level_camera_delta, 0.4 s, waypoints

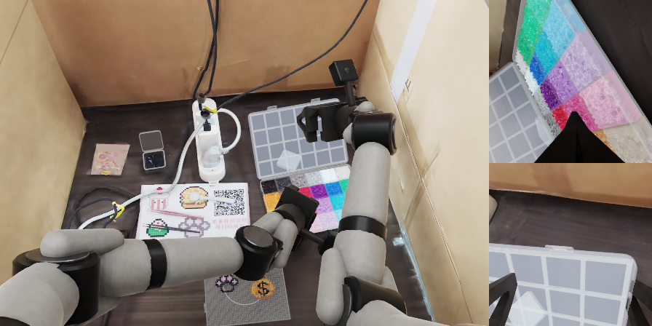R 152 742 623, -40 65 64, 91 20 37, 90. L 117 807 453, 42 65 63, -38 76 -53, 0. Camera 827, 0 82 57, 100 0 0

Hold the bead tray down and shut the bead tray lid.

R502490482502495496499 L493524483494501503500
